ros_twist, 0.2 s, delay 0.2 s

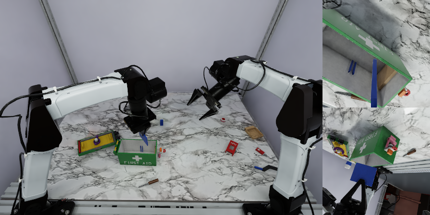R 311 -144 217, -21 70 -68, -78 -54 -32, 77. L 234 69 165, 6 -3 -100, 58 -81 6, 3. Camera -175 -1 643, 76 0 -65, 1 -100 1

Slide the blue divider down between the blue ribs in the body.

right_twist: {linear: {x: 0.000, y: 0.000, z: 0.000}, angular: {x: 0.00, y: 0.00, z: 0.00}}
right_gripper: {position: 0.077}
left_twist: {linear: {x: 0.001, y: 0.005, z: -0.033}, angular: {x: 0.01, y: 0.01, z: 0.02}}
left_gripper: {position: 0.000}
